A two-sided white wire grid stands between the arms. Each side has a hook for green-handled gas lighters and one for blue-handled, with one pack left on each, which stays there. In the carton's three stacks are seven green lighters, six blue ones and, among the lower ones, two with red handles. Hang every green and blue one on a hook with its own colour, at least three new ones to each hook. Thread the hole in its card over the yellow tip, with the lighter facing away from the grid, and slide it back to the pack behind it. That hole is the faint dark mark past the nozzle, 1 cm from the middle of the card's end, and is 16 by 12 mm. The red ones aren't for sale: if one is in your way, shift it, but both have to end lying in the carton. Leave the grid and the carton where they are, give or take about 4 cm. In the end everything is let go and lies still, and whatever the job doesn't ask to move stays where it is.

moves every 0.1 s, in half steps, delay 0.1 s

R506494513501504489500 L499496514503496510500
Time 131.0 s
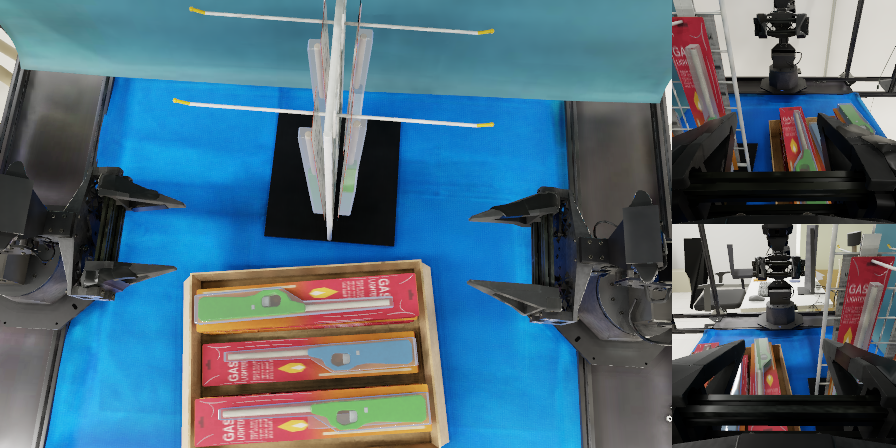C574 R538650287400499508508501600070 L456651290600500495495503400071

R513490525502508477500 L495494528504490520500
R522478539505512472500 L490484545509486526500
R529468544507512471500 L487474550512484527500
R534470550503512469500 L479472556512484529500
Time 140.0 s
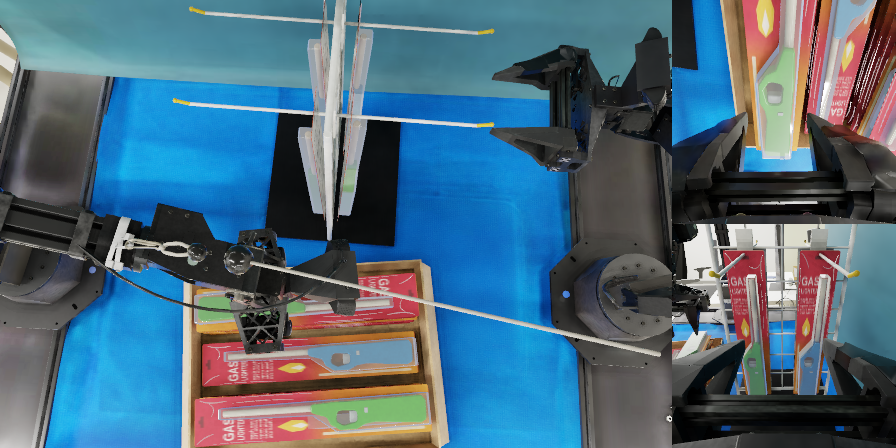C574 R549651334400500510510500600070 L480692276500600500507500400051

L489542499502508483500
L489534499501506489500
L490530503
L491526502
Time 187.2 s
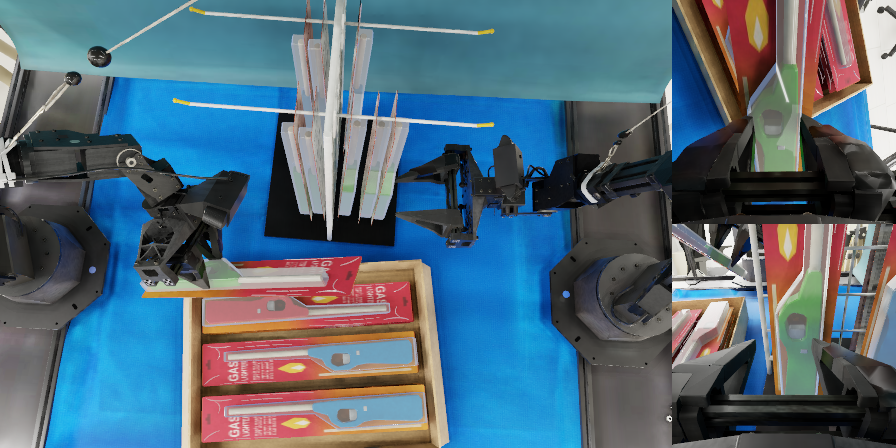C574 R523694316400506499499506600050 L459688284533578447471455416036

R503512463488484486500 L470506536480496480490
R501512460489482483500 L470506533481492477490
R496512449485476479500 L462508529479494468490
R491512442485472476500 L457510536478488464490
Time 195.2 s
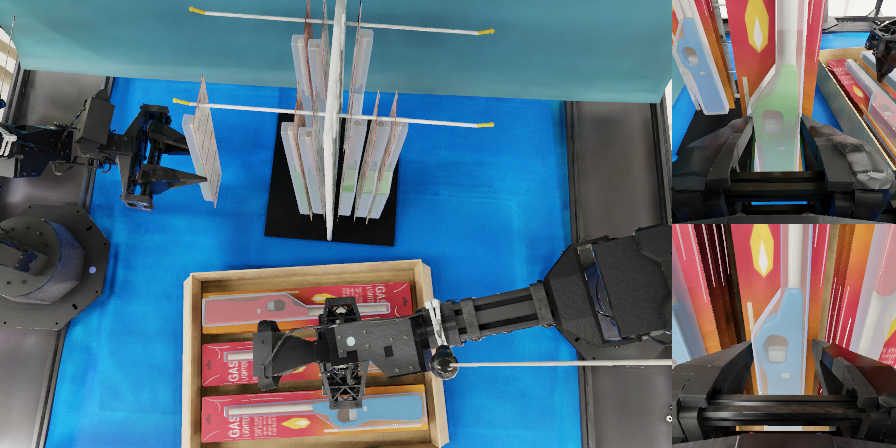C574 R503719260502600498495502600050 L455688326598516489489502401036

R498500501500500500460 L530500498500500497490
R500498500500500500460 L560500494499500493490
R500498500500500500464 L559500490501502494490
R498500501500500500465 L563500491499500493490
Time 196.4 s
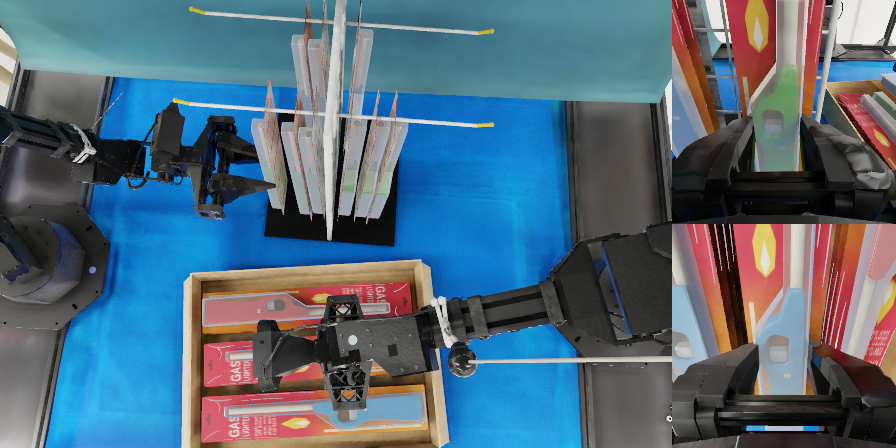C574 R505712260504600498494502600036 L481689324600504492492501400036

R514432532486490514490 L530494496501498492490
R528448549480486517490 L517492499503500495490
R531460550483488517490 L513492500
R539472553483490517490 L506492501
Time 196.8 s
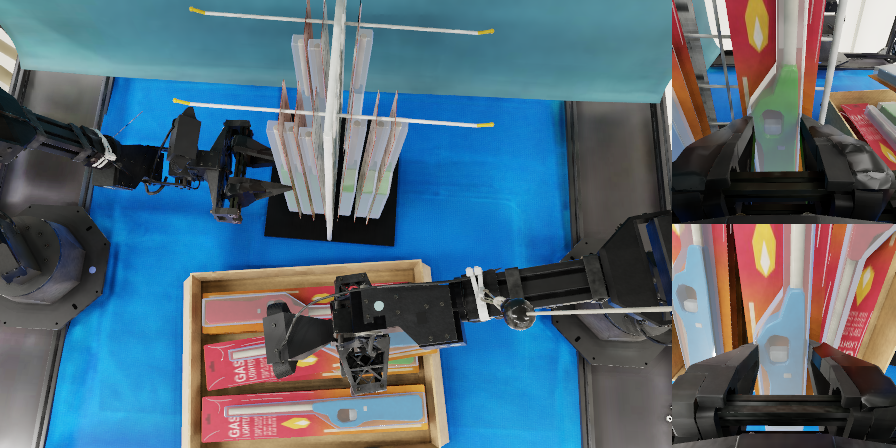C574 R508703265498599490485510598036 L486689323600501492492500400036

R548480551483488520490 L503492500
R552484556481490521490 L501494502
R554490559484492521490 L500492500503500497515
R555494556484492521490 L501492502503500497515
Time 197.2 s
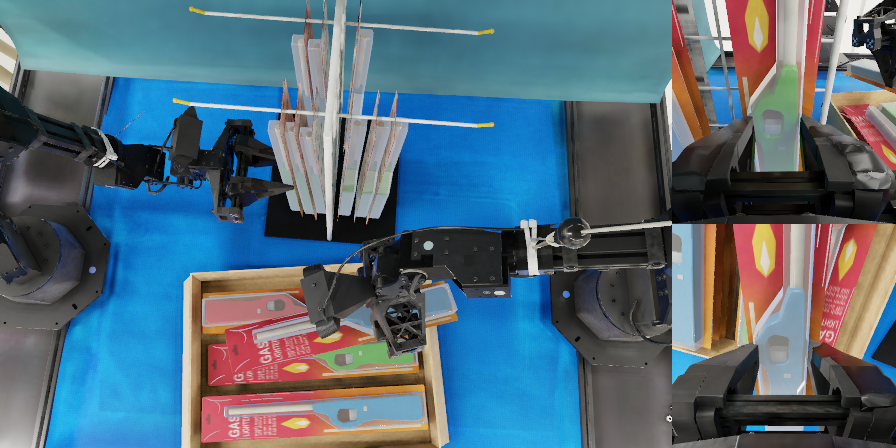C574 R517700274489597479474517595036 L487689323600501492492500400036

R556498555485494520490 L500492500502500499513
R557500556487494522490 L484494500
R557502556488496523490 L469496500
R550502550490498522490 L460496502
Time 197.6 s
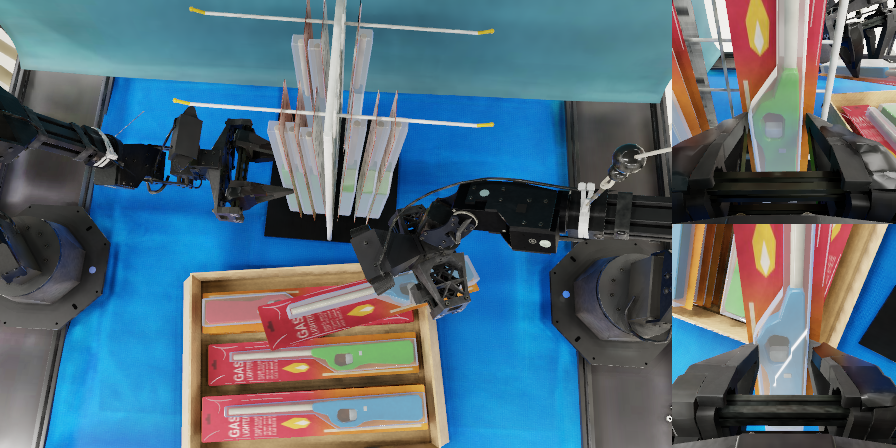C574 R527700284478593471465521591036 L486689323600500492492501400050

R551506549491498521490 L444496505
R554508549490496522490 L430498504
R543506542491500518490 L437498503
R544506547491502521490 L460500499
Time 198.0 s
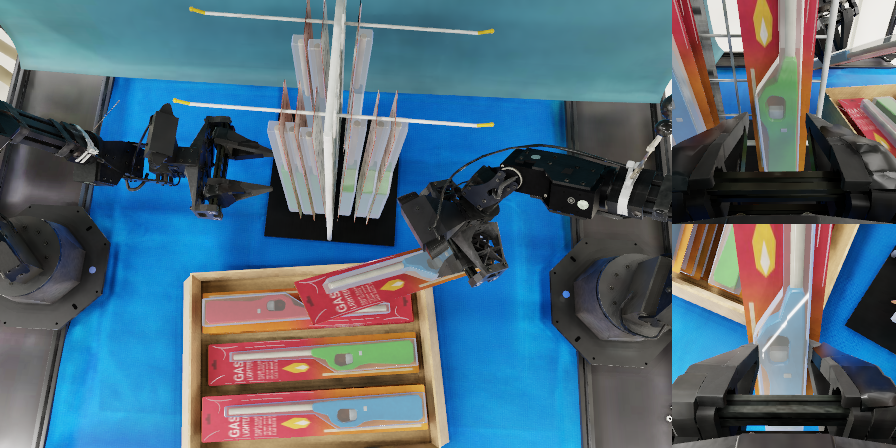C574 R536700293467588466458519589036 L477688325600500492492501400050

R548506545492500525490 L481500493
R541506539493502519490 L489500491
R540506542492504522490 L491502495
R544504544492502528490 L492500496
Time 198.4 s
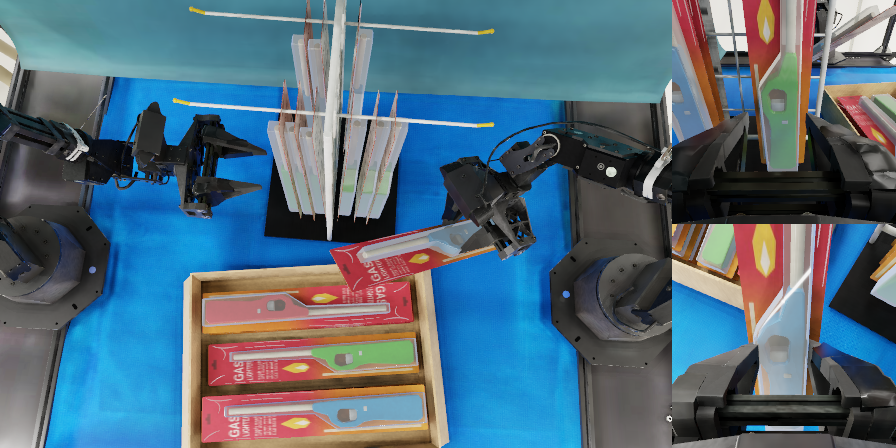C574 R544700301456582464455514588036 L475688325600500492492501400050

R538504539492506522490 L493502495
R537502544491510526490 L493500498
R538500549491510533490 L496500498
R531502540489510525490
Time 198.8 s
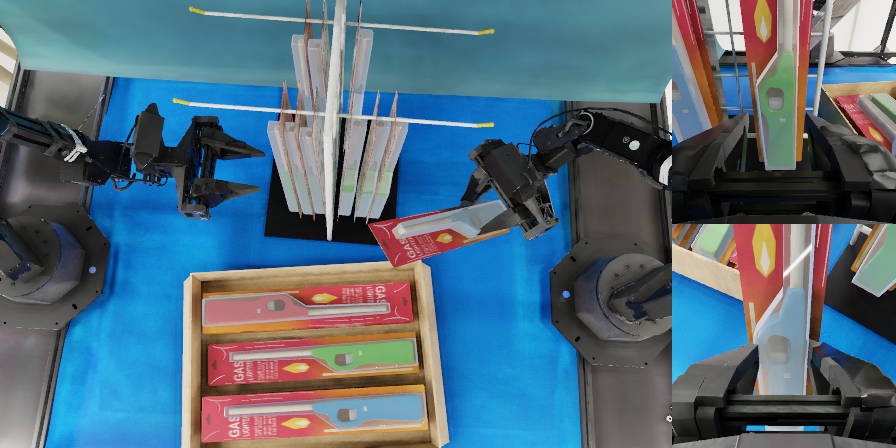C574 R550700309442573464453506588036 L474688324600500492492501400050

R528502539488516523490
R525498542489516530490
R530496558488526536490
R530494561487528537490
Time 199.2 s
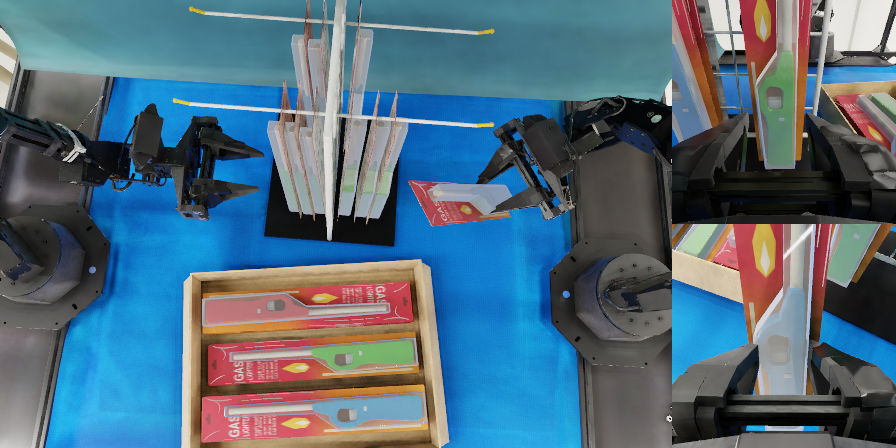C574 R556699318428561468460500592036 L474688324600500492492501400050

R523492556487530537490
R519488554487530537490
R512484555488530536490
R508480553488530536490
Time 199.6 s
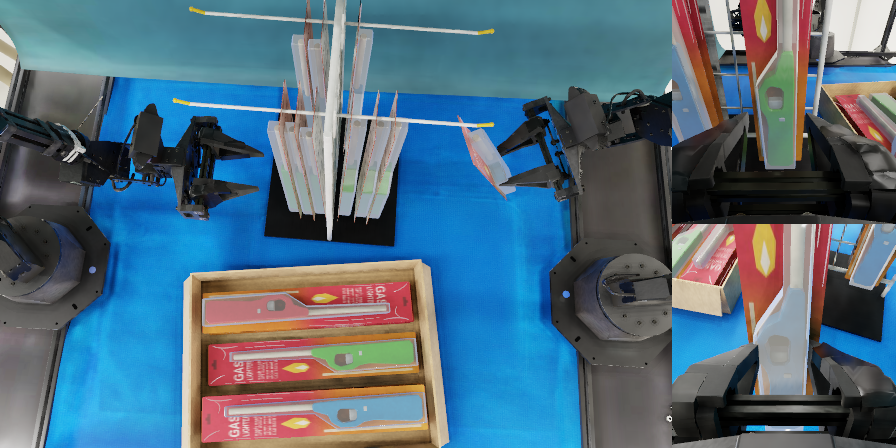C574 R560697329412543480477496597036 L474688324600500492492501400050

R501474554490528537490
R497472552491528536490
R493470550491526533490
R490468550493524532490
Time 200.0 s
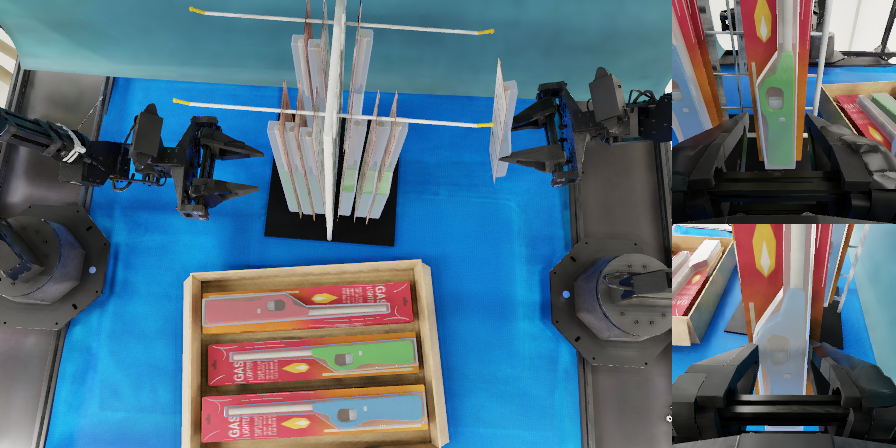C574 R561692339403524495494496600036 L474688324600500492492501400050

R493478532495514522490
R489482527494512518490
R483482527494510518490
R482482528496510517490
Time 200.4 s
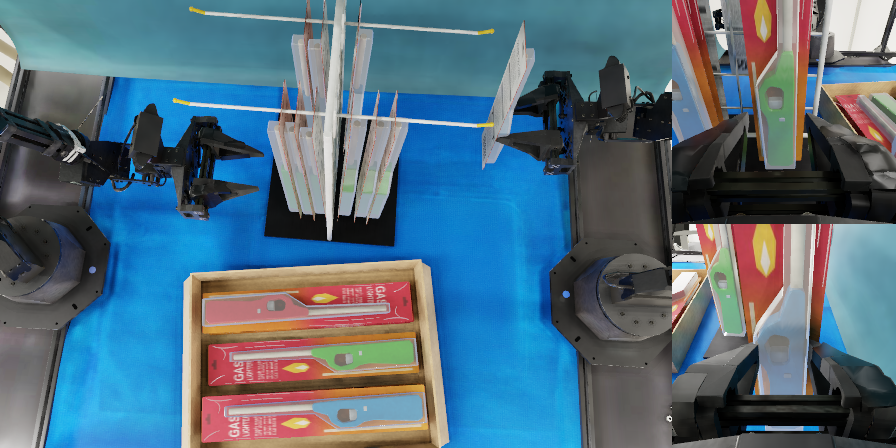C574 R560688345401513505504498600036 L474688324600500492492501400050

R486488517497506513490
R486496509497502505490
R484502506
R480506504
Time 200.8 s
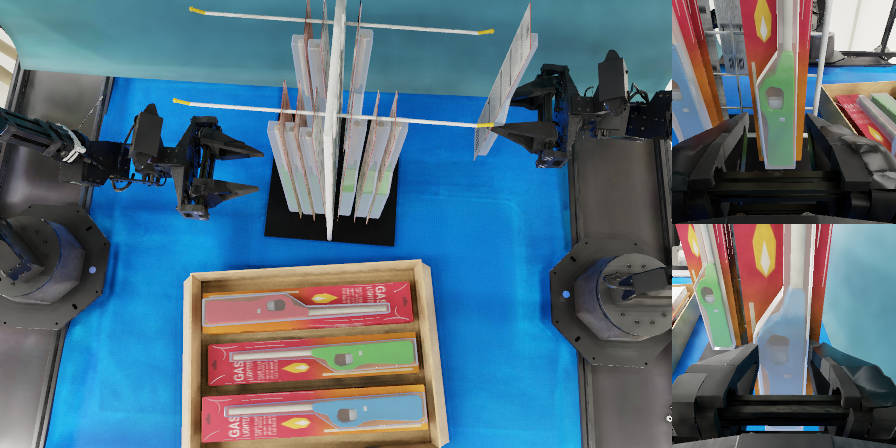C574 R557686348401508508508499600036 L474688324600500492492501400050

R481506505497500500490
R481506505
R482506507499500498490
R485504504
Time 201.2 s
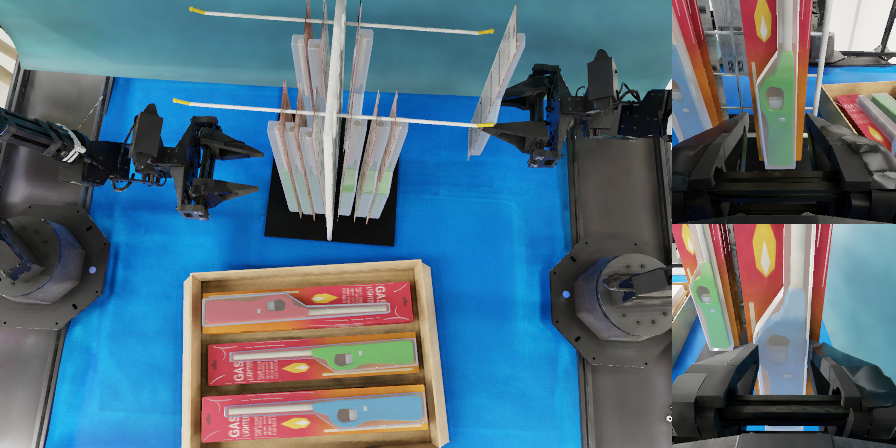C574 R555687348401510508508499600036 L474688324600500492492501400050

R490502503
R495500504
R497500503
R497500503
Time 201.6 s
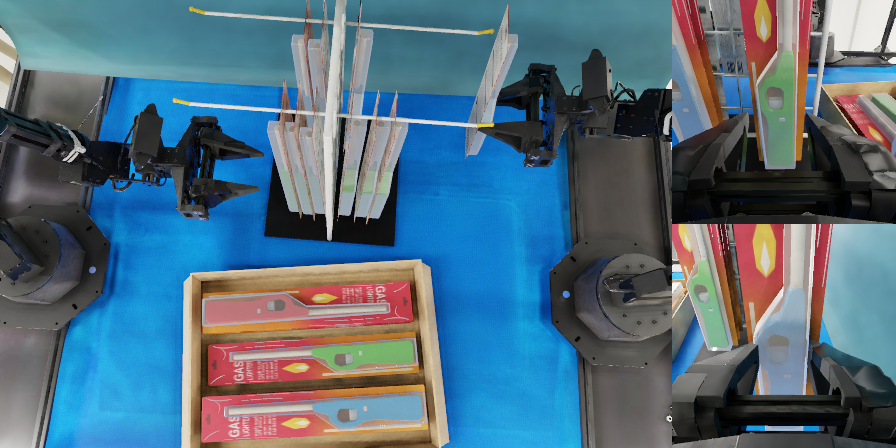C574 R554688349401511508508499600036 L474688324600500492492501400050

R497500503
hold
hold
hold
hold
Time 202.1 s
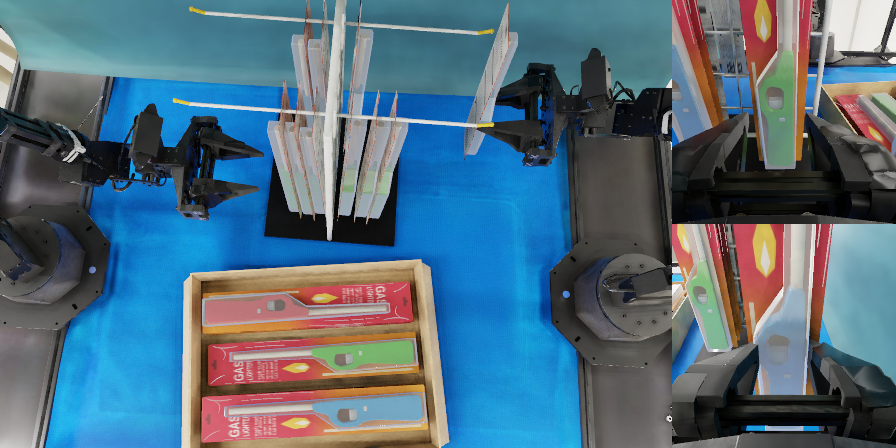C574 R553688349401510508508500600036 L474688324600500492492501400050

hold
R496504501499500498490
R490506501497500497490
R489508499
R490508501499500496490
R490508503
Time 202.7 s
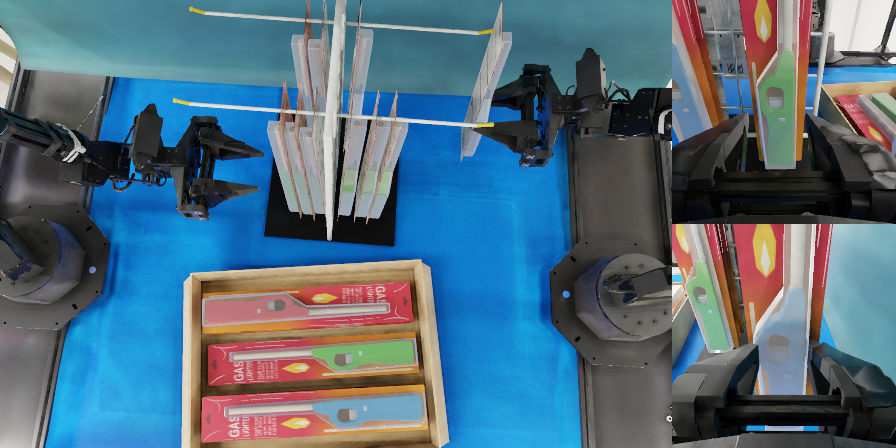C574 R552689349401511508508501600036 L474688324600500492492501400050

R488508505501500494490
R486510502501498494490
R487512503501500494490
R490510501
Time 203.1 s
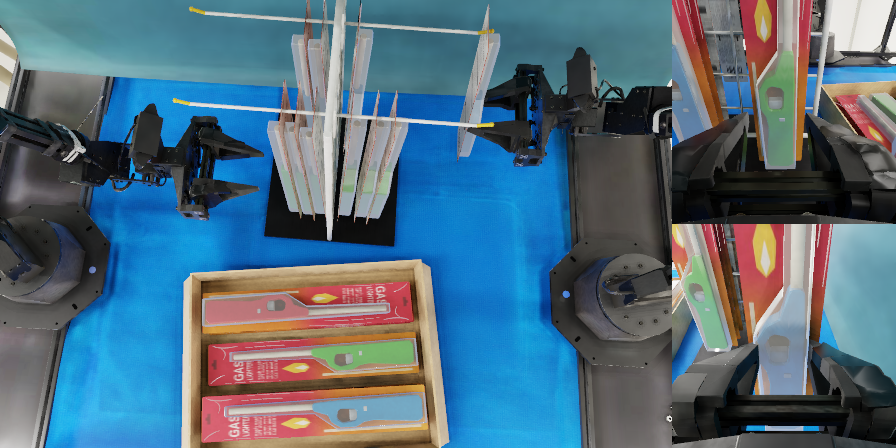C574 R550690349401513507507501600036 L474688324600500492492501400050

R490506503
R486504502
R484502503
R486500502
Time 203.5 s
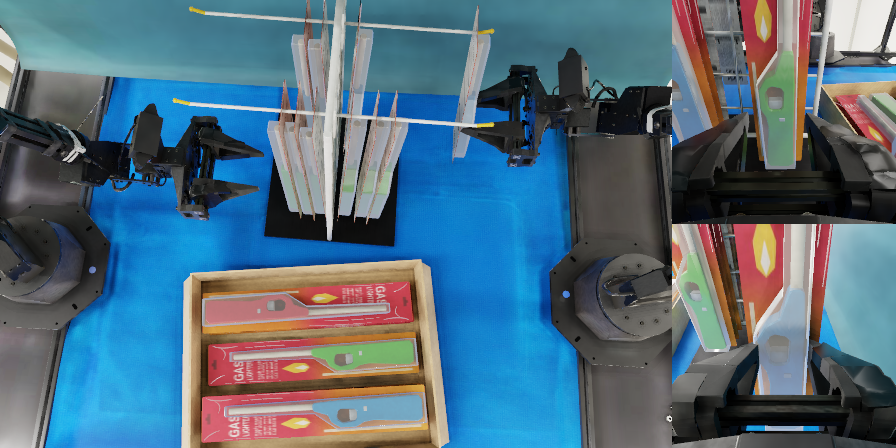C574 R547691349401514507507502600036 L474688324600500492492501400050

R491502502
hold
hold
hold
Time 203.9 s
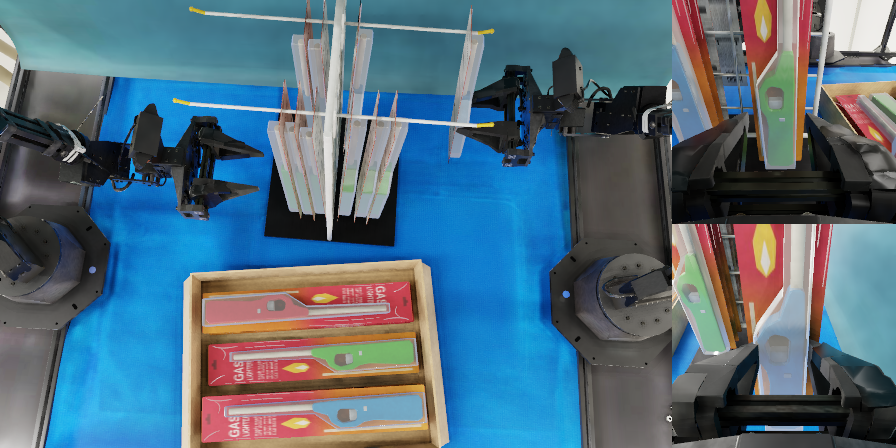C574 R546691350401515507508502600036 L474688324600500492492501400050

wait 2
R470500502
R440500503
R433500501503498503490
R428500501502498506490
R427500509502502509490
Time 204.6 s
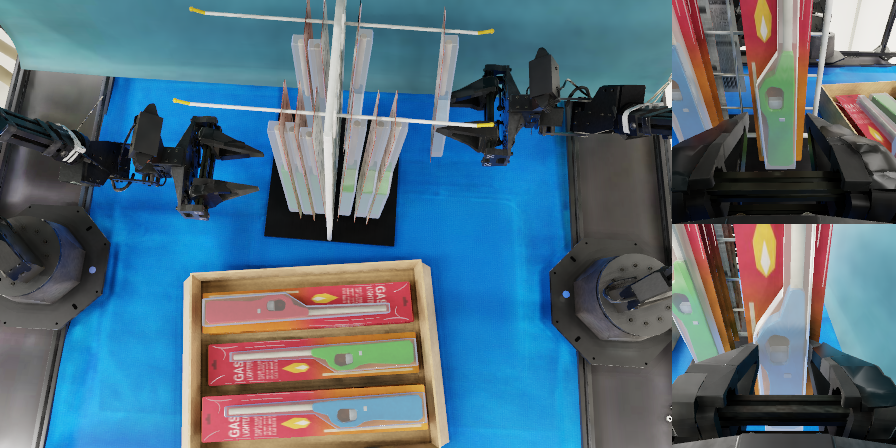C574 R537691350401514507507501600036 L474688324600500492492501400050

R433500507501500507490
R431500505501500510490
R425500508501502510490
R437502506501502507490
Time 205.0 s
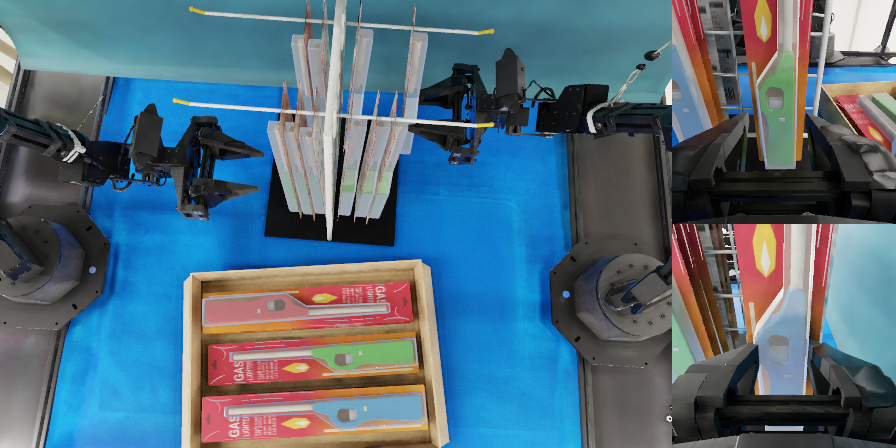C574 R524692351401509507507501600036 L474688324600500492492501400050

R434502503502500509490
R430502507502500512490
R446502504501500507490
R466502500
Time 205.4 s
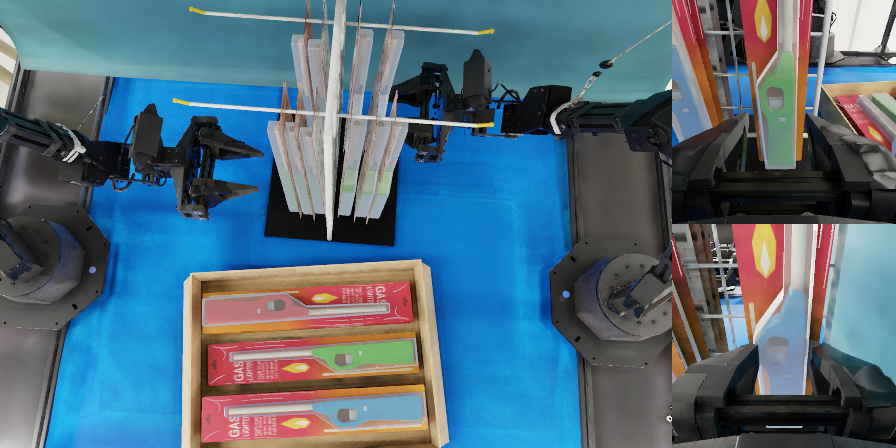C574 R511692353400501508508501600036 L474688324600500492492501400050

R486502499
R497504500
R500502497499498498515
R500502497499498498515
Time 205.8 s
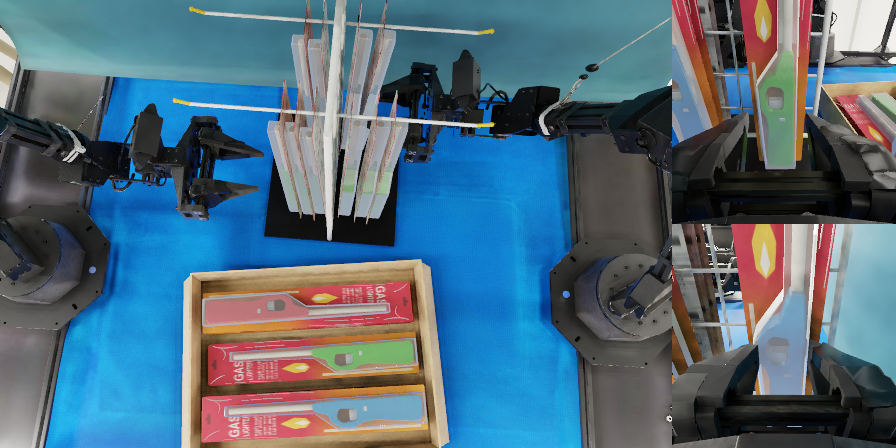C574 R510692353400501508508501600036 L474688324600500492492501400050

R500504497500498500513
hold
hold
R500496500
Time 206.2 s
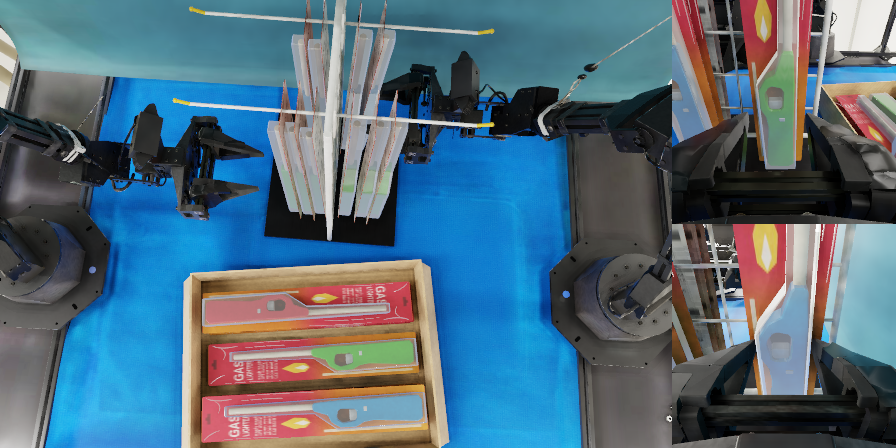C574 R510693352400502507507501600049 L474688324600500492492501400050

R500496500
R530496498
R560496497
R564496499
R560496478499496490500
R553500448496486480500
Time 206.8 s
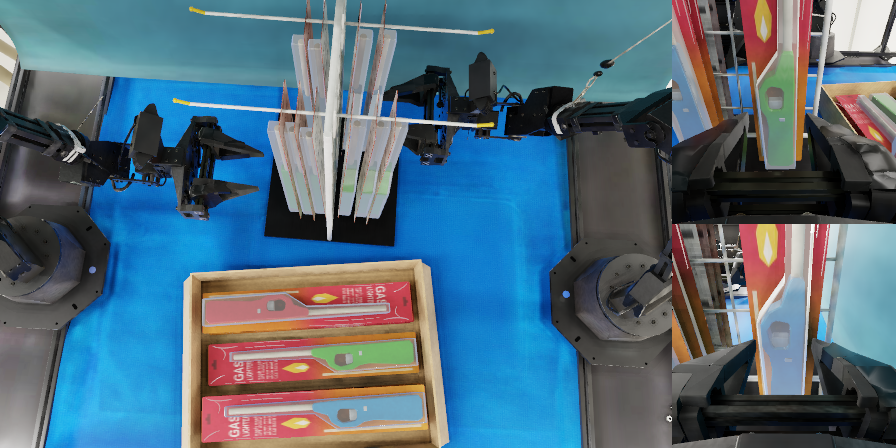C574 R517693351400502506506501600049 L474688324600500492492501400050

R539508425494478471500
R529512419493476467500
R520514415495476465500
R515514412495476465500
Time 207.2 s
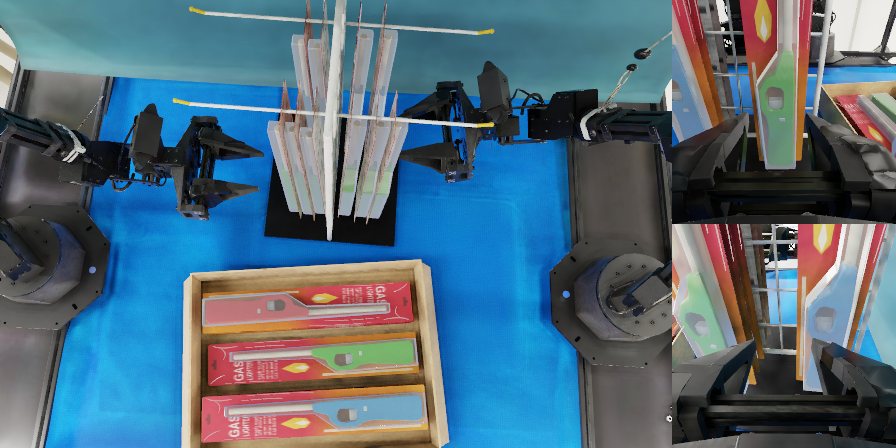C574 R522694339402518493494506600049 L474688324600500492492501400050

R507512434498482476500
R506510432498484476500
R508512425495482473500
R506508435496484477500
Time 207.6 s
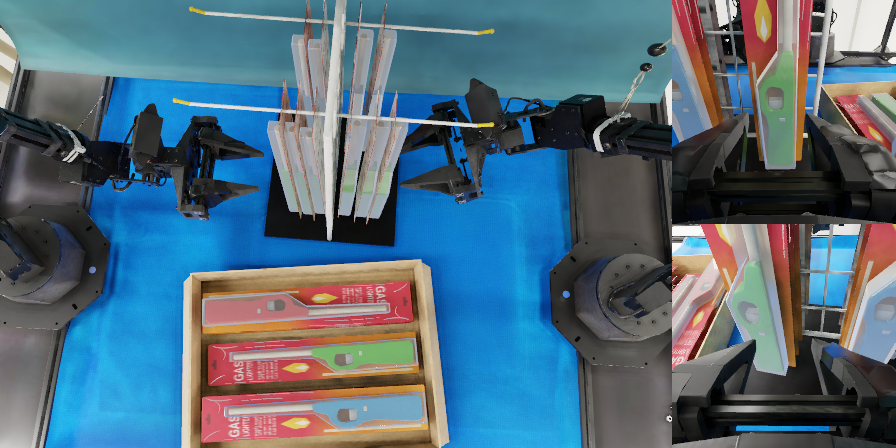C574 R523695327408533480483510598049 L474688324600500492492501400050

R503510429498484476500
R504510424498484473500
R503508429499484477500
R502506428499484474500
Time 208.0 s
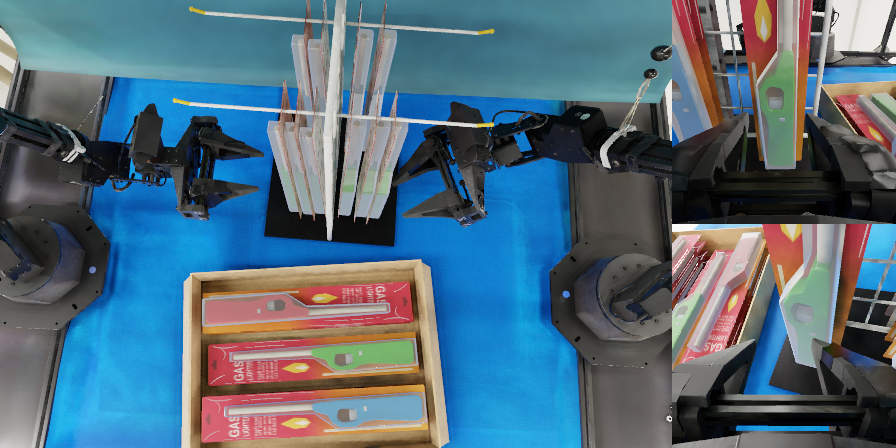C574 R523696315416546470474516595049 L474688324600500492492501400050

R502508425497484471500
R499506433501484476500
R493502433502484477500
R488498432502486475500
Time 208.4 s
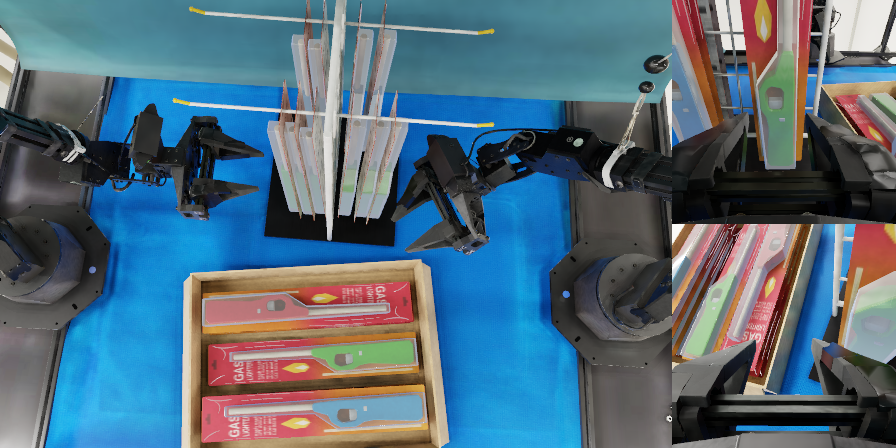C574 R523698301428558461468523592049 L474688324600500492492501400050

R487494438502488477500
R483494436504488476500
R479490434505488475500
R480490441506488479500
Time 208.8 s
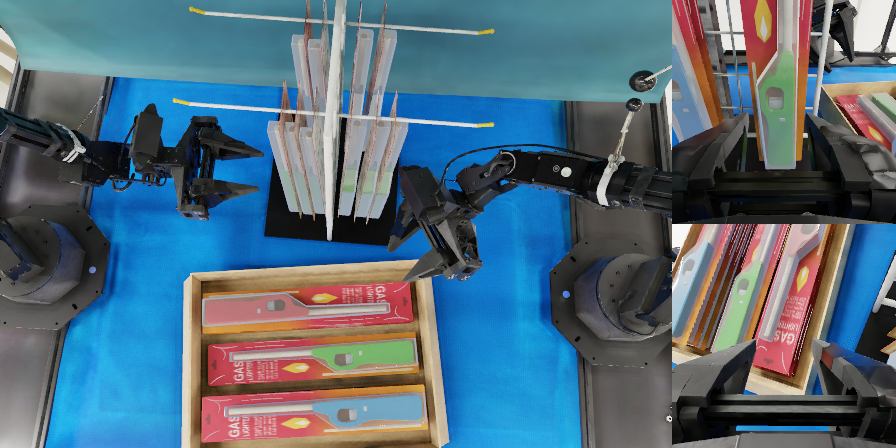C574 R521698289442568455466530589049 L474688324600500492492501400050

R474488441506490479500
R468488440506492476500
R472492448506494479500
R469496445509494479500
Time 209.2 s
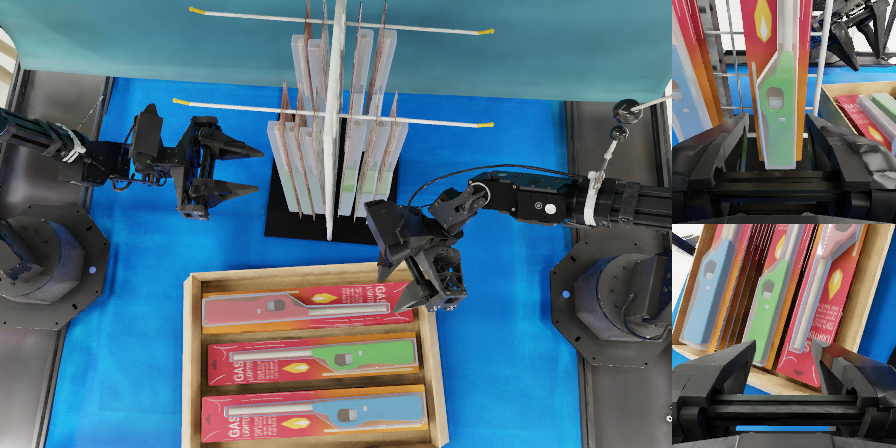C574 R518696278456577454466533588049 L474688324600500492492501400050

R464494441511496475500
R466494450509496479500
R465494443512496480500
R463494440516500476500
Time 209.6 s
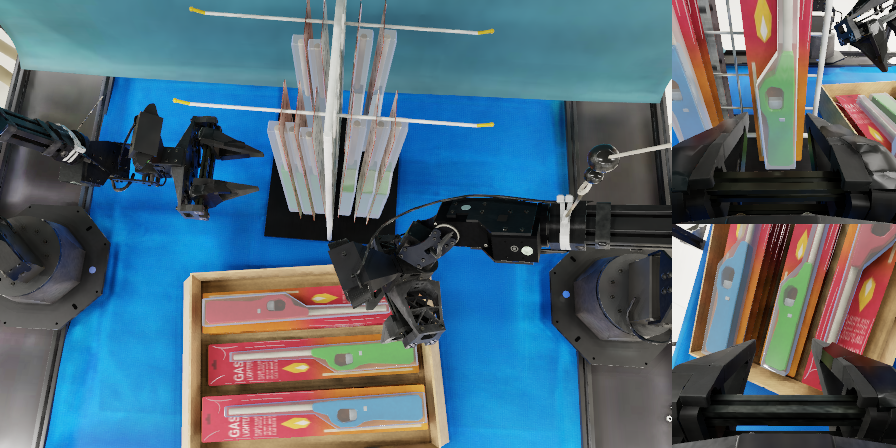C574 R513695268470585457470535589049 L474688324600500492492501400050

R466494447515500480500
R471494441519500482500
R469494438523506478500
R473494452518504485500
